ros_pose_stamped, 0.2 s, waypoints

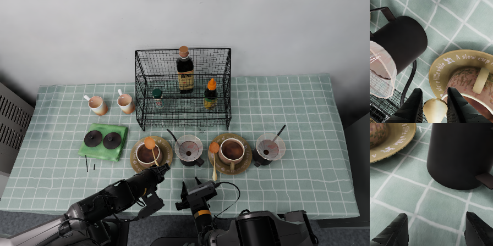R 160 13 33, 85 24 -47, 32 -94 9, 42. L 173 111 150, 44 -29 -85, -36 81 -46, 16. Camera 0 -2 873, 43 3 -90, -2 -100 -5
right_pose: {position: {x: 0.1602, y: 0.0125, z: 0.0325}, orientation: {x: -0.843, y: -0.165, z: -0.511, w: 0.044}}
right_gripper: {position: 0.0423}
left_pose: {position: {x: 0.1730, y: 0.1110, z: 0.1497}, orientation: {x: -0.231, y: 0.933, z: -0.201, w: 0.188}}
left_gripper: {position: 0.0165}

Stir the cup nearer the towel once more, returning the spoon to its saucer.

right_pose: {position: {x: 0.1597, y: 0.0214, z: 0.0382}, orientation: {x: -0.843, y: -0.158, z: -0.512, w: 0.059}}
right_gripper: {position: 0.0424}
left_pose: {position: {x: 0.1748, y: 0.1119, z: 0.1487}, orientation: {x: -0.233, y: 0.933, z: -0.200, w: 0.190}}
left_gripper: {position: 0.0000}
